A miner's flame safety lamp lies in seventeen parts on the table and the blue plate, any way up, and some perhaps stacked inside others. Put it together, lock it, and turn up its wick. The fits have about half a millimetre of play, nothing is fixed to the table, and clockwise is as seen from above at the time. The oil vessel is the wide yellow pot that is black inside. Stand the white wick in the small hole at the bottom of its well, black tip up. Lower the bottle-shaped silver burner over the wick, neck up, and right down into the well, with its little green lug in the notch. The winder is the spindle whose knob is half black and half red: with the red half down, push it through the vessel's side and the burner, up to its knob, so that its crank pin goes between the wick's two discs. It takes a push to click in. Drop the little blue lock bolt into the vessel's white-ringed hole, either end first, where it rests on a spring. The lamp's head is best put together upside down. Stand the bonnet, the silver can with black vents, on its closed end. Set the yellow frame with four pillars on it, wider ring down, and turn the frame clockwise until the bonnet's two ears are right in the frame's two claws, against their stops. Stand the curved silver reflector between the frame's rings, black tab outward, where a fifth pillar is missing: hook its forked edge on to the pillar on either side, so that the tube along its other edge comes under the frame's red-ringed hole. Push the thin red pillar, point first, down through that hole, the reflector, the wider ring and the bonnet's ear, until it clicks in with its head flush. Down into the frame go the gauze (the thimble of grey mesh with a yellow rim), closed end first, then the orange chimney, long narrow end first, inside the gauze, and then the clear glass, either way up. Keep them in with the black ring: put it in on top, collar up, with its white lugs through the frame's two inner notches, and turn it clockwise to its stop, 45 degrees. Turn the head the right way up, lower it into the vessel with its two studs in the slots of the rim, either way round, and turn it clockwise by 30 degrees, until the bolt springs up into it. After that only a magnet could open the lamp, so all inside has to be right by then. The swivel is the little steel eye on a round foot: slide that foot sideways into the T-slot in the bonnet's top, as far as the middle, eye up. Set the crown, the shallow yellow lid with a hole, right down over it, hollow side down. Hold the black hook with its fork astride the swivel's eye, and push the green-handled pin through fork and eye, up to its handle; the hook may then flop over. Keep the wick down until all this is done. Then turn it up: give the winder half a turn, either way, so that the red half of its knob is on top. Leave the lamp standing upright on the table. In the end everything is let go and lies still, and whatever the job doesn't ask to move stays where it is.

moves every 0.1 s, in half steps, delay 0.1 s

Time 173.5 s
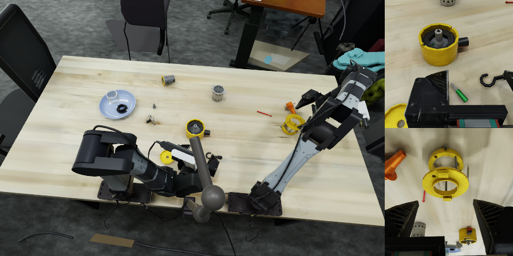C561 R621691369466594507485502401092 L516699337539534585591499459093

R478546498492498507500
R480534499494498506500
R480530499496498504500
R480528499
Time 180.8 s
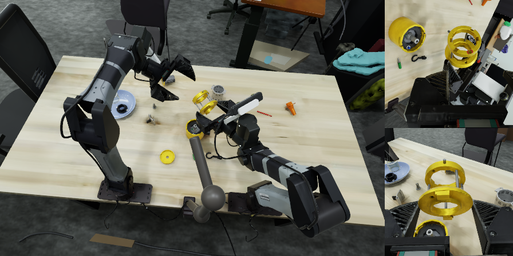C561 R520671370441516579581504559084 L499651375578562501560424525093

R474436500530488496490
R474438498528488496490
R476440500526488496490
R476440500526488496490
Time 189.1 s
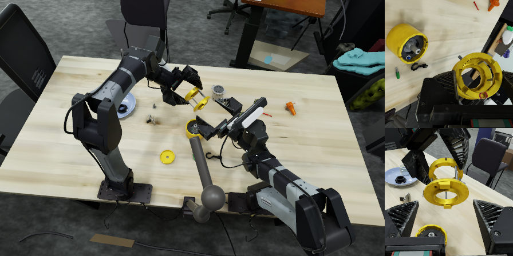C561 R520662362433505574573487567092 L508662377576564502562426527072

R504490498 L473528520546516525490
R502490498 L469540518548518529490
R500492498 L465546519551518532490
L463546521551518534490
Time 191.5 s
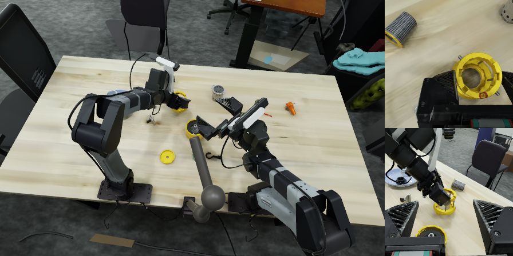C561 R520661361433504574573487567092 L492695400544571555582493443072

L478536500507496512490
L478536498505496512490
L478534496503496512490
L478526496503496510490
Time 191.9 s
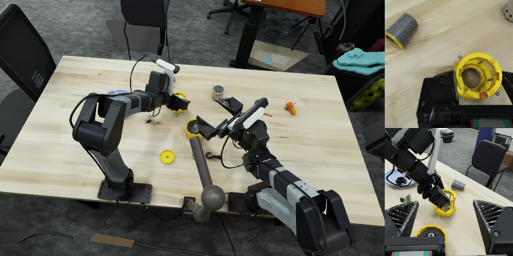C561 R520661361433504574573487567092 L492697400544569557582495442072

L480522497503494510490
L480522495503494510490
L480520495501494510490
L482516495501496508490
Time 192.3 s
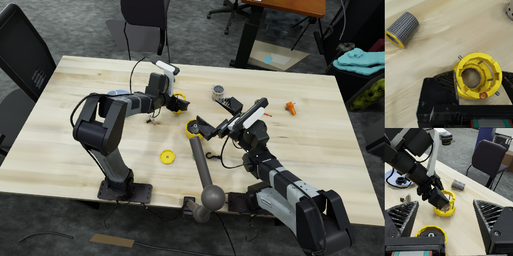C561 R520661361433504574573487567092 L491699400543569558582497443072

L490506499
L492506499
L494506498
L494506496
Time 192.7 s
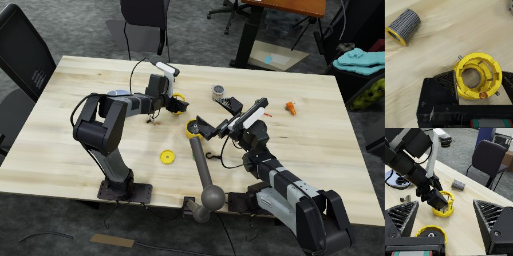C561 R520661361433504574573487567092 L490700400542569559582498443072

L494506496
L494506496
L494506496
L494506498
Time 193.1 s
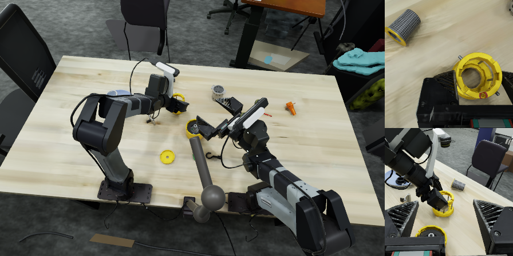C561 R520661361433504574573487567092 L490700400542569559582499443072

L494506498
L496506498
L496506498
L496506498
L496504498
L498506498
L498504498
L498504498498500502522
L498504498498500502522
L500504498498500500519
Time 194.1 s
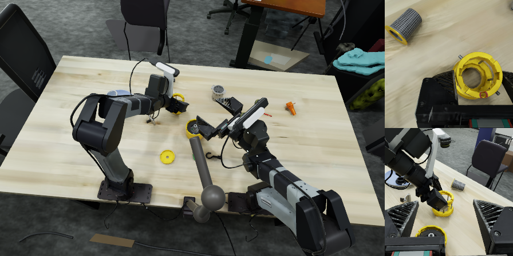C561 R520661361433504574573487567092 L489701400540570559583500444083

L513488507502502494500
L515486507501504492500
L515486507501504492500
L515486507502502494500
L515486507502502494500
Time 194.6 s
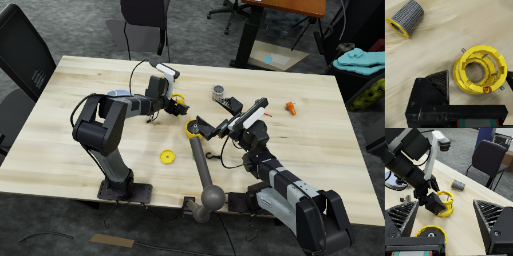C561 R520661361433504574573487567092 L488702399538572559583501445093

L511488507502502494500
L509488509
L507490508
L504492504
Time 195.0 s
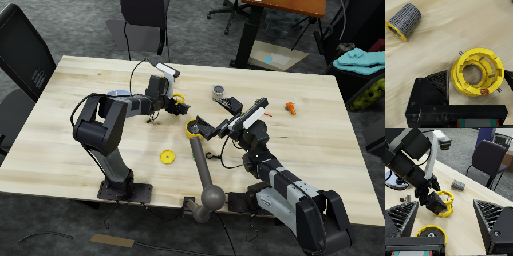C561 R520661361433504574573487567092 L489701399540571558582500443093

L500496502
hold
hold
L509466511508502495500
L515434519516504493500
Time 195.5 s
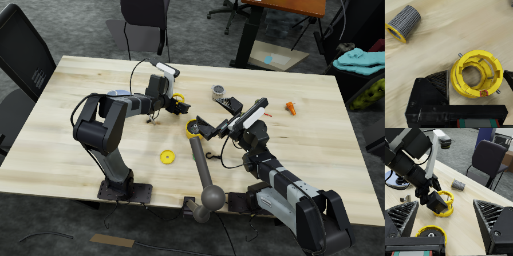C561 R520661361433504574573487567092 L490700400541570558582499443093

L513422513515504491500
L504422500512502493500
L487406489512506495500
L473392486514510499500
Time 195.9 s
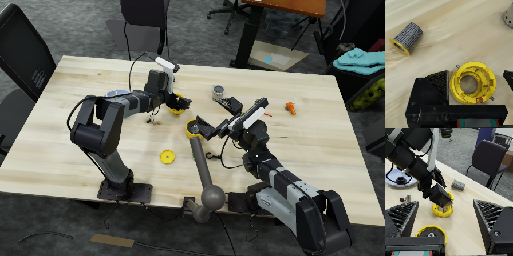C561 R520661361433504574573487567092 L491692401544566561581499442093

L459412515520520503500
L453440544527530506500
L452478550529540508477
L457504545529546510477
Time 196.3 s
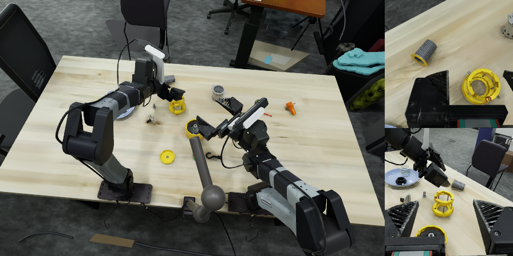C561 R520661361433504574573487567092 L484679406548560564578504437087

L463508543531550510488
L467498545535552509500
L467494545537552507500
L467496543537552507500
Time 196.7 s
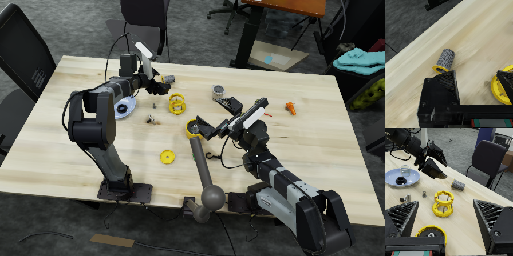C561 R520661361433504574573487567092 L475681416558553562565516425070

L473520536534546505500
L478540530531540506500
L483552519524534504500
L491538509516526505500
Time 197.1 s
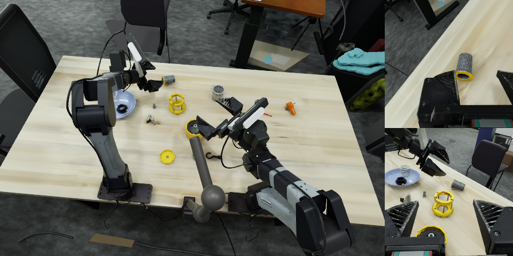C561 R520661361433504574573487567092 L468685425568546557549529418070

L500528504512518503500
L508524501508514501500
L508532499504510500500
L508536497500508500500
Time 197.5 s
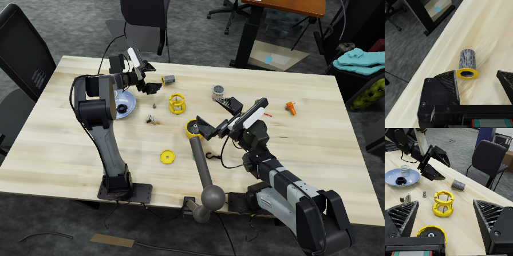C561 R520661361433504574573487567092 L467690427572544554543534416070

L508532497
L508526495
L506522498
L506524496
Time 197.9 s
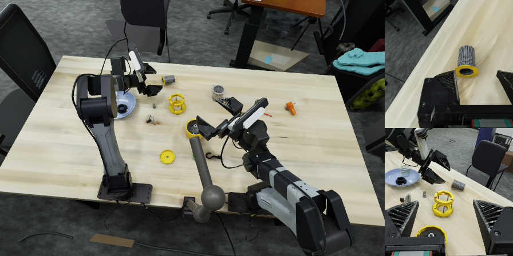C561 R520661361433504574573487567092 L467694428572544554542535416070

L506528494
L506526494
L505522490496504500500
L505518490496504500500
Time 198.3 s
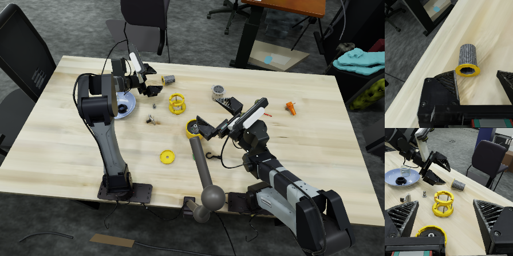C561 R520661361433504574573487567092 L467696428572543554542535416070

L505514490
L505514490
L505514490
L505514490
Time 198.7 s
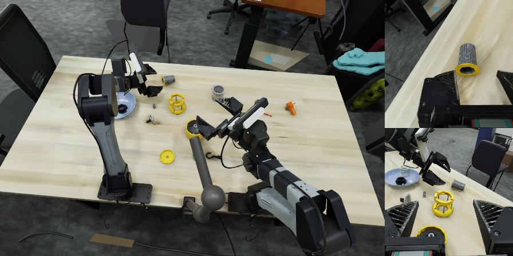C561 R520661361433504574573487567092 L467697428572543554541535416070

L505512492
L503508492
L504504494
L504502496
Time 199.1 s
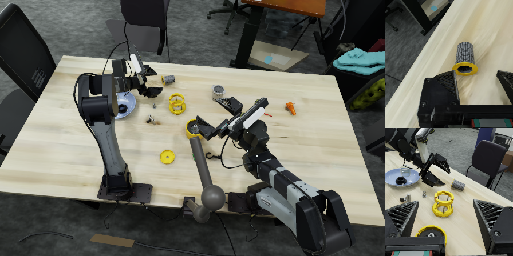C561 R520661361433504574573487567092 L468698428573544553540535415070

L502502498
L502502498
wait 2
L503516514498504498500
L504526526498508498500
L504526532500508498500
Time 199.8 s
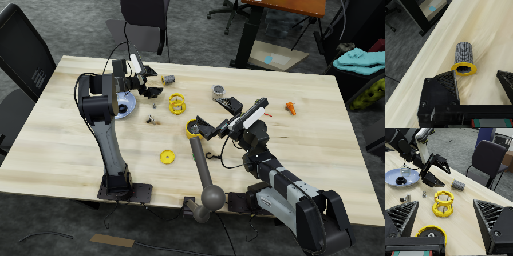C561 R520661361433504574573487567092 L468700428574544551539533414070

L506516530504508500500
L508504529506506500500
L508502527506506500500
L508502521504504500500
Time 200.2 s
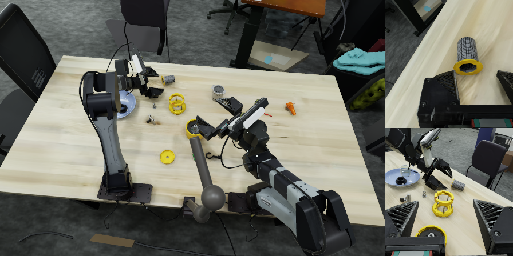C561 R520661361433504574573487567092 L469705432576545548537531412070

L505504518
L505502516
L507502518
L507502520
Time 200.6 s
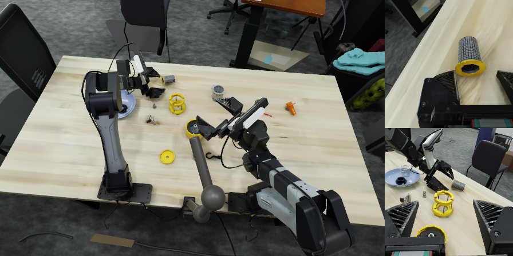C561 R520661361433504574573487567092 L470707433576545546536531412070

L505500520506500500500
L503496518506500500500
L501492514
L501490512
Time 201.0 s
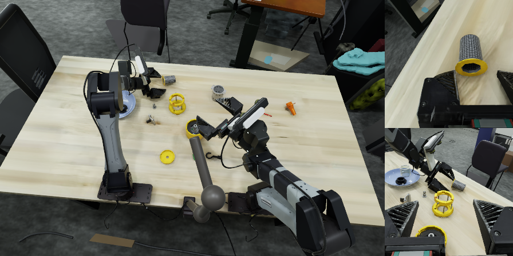C561 R520661361433504574573487567092 L470709434577544546535531412070

L501488512
L499488512
L499490510
L500494506
hold
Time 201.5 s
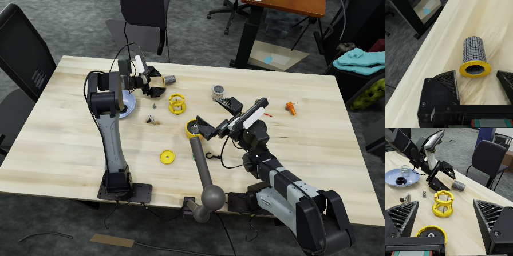C561 R520661361433504574573487567092 L470708435577544547535533412070

hold
hold
L500500502500500500495
L500500502500500500495
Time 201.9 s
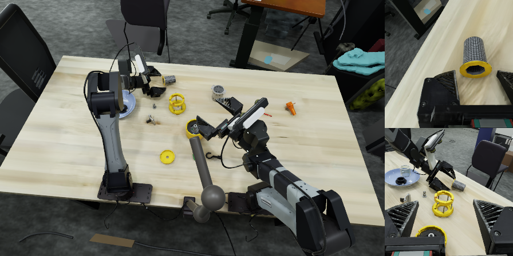C561 R520661361433504574573487567092 L471708436577543547535533412069

L500500502500500500490
L500500500500500500490
L500500500500500500490
L500500500500500500490
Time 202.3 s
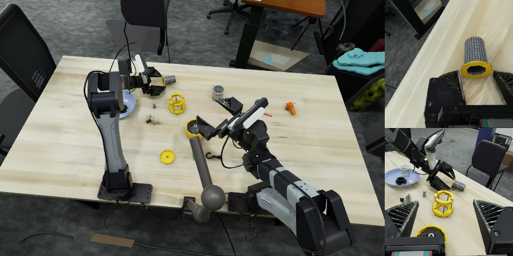C561 R520661361433504574573487567092 L471708436577543547535533412056

L500500500500500500490
L500500500500500500490
L500500498500500500495
R497496508 L493490492502500500495
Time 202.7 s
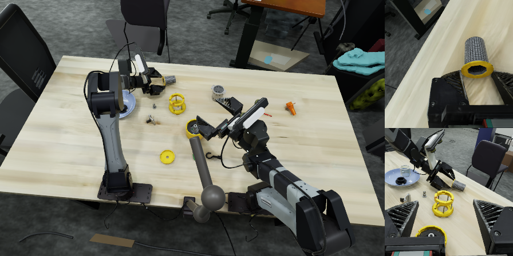C561 R520661361433504574573487567092 L471707436577543547535533412051

R491490515 L485480485502500498495
R478514530492500497500 L474458478502500498505
R467544541483500493500 L468438470
R467556539481500493500 L464428471
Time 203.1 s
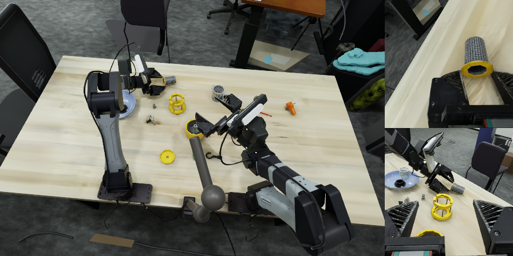C561 R518660364433505574573487567092 L470707435578544546535531411051

R469564540479500494500 L464424475502490498500
R467562543479500494500 L470436472496480496500
R467560539479500494500 L474452472488476495500
R464562535479498494500 L488464475481472493500
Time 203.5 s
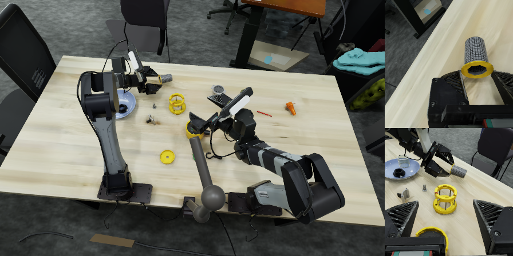C561 R513670371432516572572492569092 L467700431576543548539528412052

R462564535479498494500 L500468478477470492500
R464562533479498494500 L508470479477472492500
R470570532477498492500 L508468479475468490500
R476576534475500490500 L508468477473464488500
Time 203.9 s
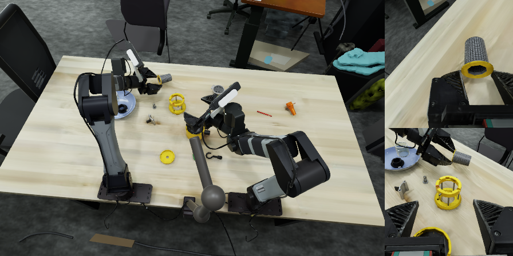C561 R507679377432525569570496571092 L467698428572545552551516415052

R484562521479500492500 L502466476469458486500
R490540507488500495500 L498466476467454484500
R494518498494500498500 L496468476465452485500
R494518496 L494470476465452485500
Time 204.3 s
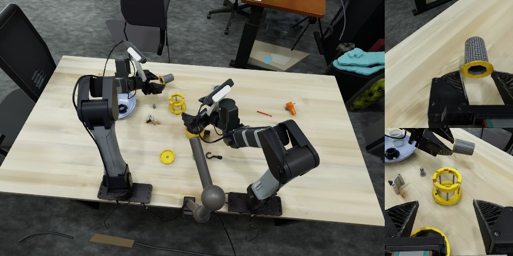C561 R506686381433533567570499571092 L470695425567549556565499424052

R494520496 L494472476465450487500
R496520494494500498500 L494476472463450487500
R498514496 L494476472463450487500
R500508498 L490476475465450487500
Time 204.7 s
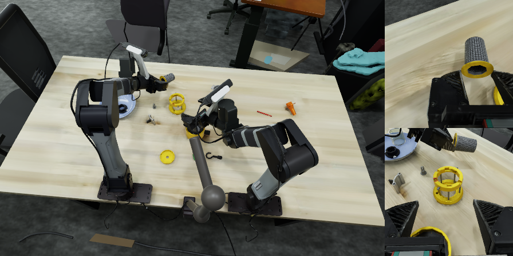C561 R505687381433534566570499571092 L472692422559555559578480441052

R500508498 L489460485471450486500
R500506498 L489444493475450486500
R500504498 L489444493477450486500
L490440497477450486500
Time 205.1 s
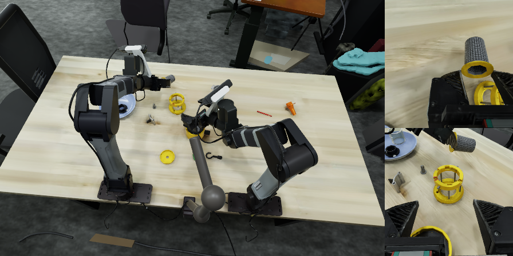C561 R505688381433535566570500571092 L474691418551563558586464464052

L490440495479450486500
L490440495479450486500
L491442493477450486500
L489442493477448486500
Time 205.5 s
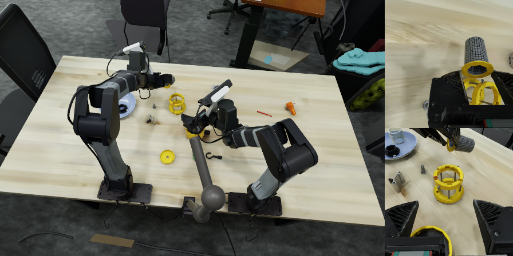C561 R505688381433535566570500571092 L476688415544571556588453490052

L489456493477450488500
L489474493475452490500
L489474493475452490500
L491472493473452490500
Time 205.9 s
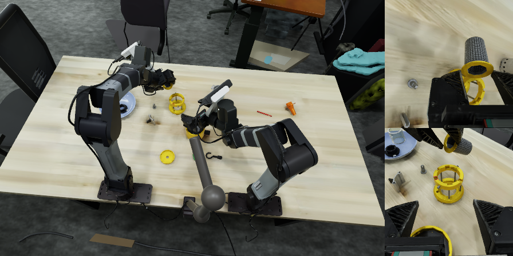C561 R505688381433535566570500571092 L478686412539578550583447518052

L491472493473450490500
L491474493471450490500
L491478489469450490500
L493480488471450488500
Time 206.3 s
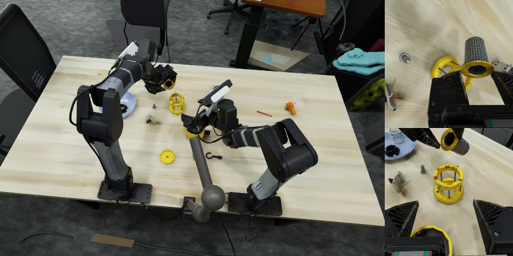C561 R505688381433535566570500571092 L479683408534584543573448544052

L499478488471452486500
L505478484469454484500
L505478484469454486500
L505478484469454486500
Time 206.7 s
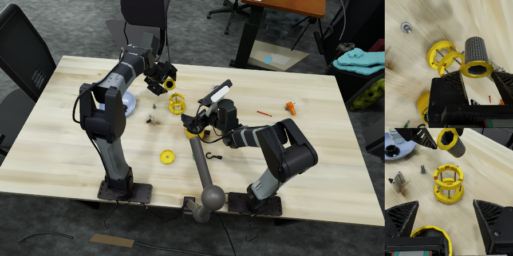C561 R505688381433535566570500571092 L481680405533588534557453568052

L505478484469454486500
L505478484469454486500
L507478481467454486500
L507478481467454484500
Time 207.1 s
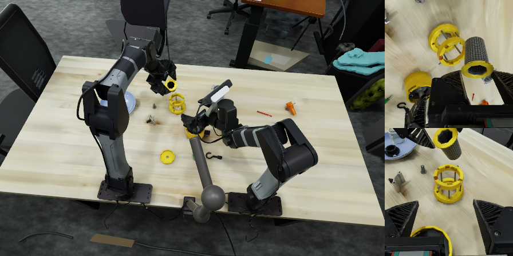C561 R505688381433535566570500571092 L483677402533591524537464586052

L501480486469454486500
L491480487469452486500
L487486491473458490500
L489490493477464492500
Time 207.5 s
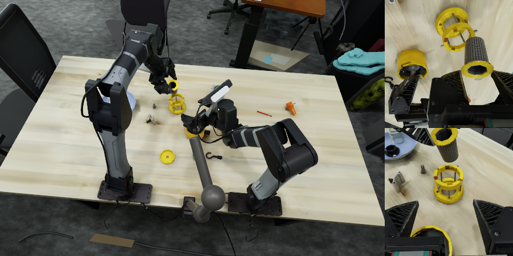C561 R505688381433535566570500571092 L485674399536592516516478596052

L487494493480466495500
L485496491482468497500
L492510495486476499500
L498522498492486501500
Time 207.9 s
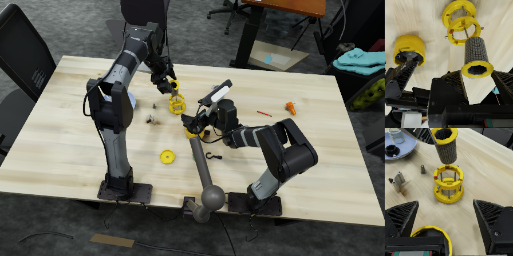C561 R505688381433535566570500571092 L486673398538592512501487599052

L502530494494492502500
L499536492494496502500
L499536486492498505500
L501530486494498504500
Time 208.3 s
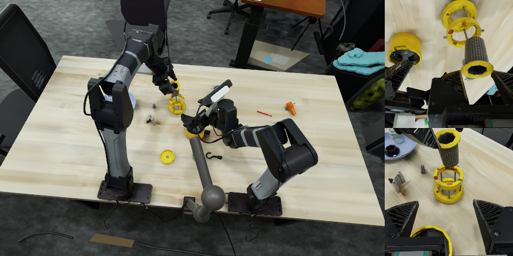C561 R505688381433535566570500571092 L486676399538592512496488599052

L501530488494498504500
L499532486494498504500
L497530488494498504500
L495526486494498504500
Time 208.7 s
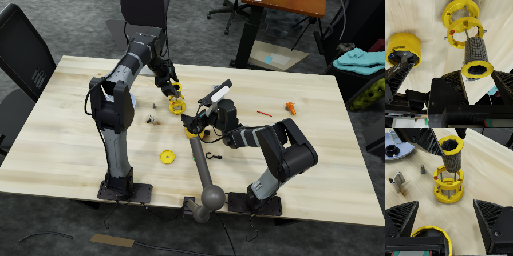C561 R505688381433535566570500571092 L488679399539591512496488599052

L493520486494500504500
L491518487494500504500
L491516487494500504500
L491516489494500504500
L491516489494500504500
L491516489496500504500
